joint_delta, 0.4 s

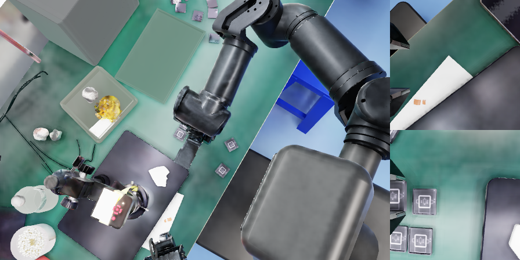R joints 114 -145 -79 -119 -54 78 4, 283 -125 39, 0 0 -100, 100 0 0, 38. L joints -67 73 -121 -147 146 -40 63, 203 224 93, 0 0 -100, 73 -68 0, 52. Camera 225 26 1009, 9 -16 -98, -88 -47 0

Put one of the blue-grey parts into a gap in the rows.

R487501523526473468479493 L500500500500500500500501
